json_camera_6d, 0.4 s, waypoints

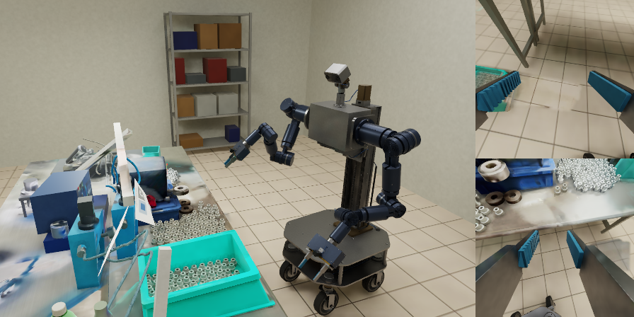R -65 34 2107, -70 69 16, -13 -34 93, 39. L 309 497 1571, -66 75 -11, -50 -32 81, 92. Base. Camera 904, 0 -94 -34
{"right": {"position": [-0.065, 0.034, 2.107], "rotation": [-0.698, -0.634, -0.333, -0.133, -0.343, 0.930], "gripper": 0.039}, "left": {"position": [0.309, 0.497, 1.571], "rotation": [-0.569, -0.585, -0.578, -0.496, -0.317, 0.809], "gripper": 0.092}, "base": [0.000, 0.000, 0.000]}

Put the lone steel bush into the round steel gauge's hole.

{"right": {"position": [-0.065, 0.034, 2.107], "rotation": [-0.698, -0.633, -0.335, -0.133, -0.345, 0.929], "gripper": 0.038}, "left": {"position": [0.309, 0.497, 1.571], "rotation": [-0.568, -0.585, -0.579, -0.496, -0.318, 0.808], "gripper": 0.092}, "base": [0.017, 0.009, 0.032]}
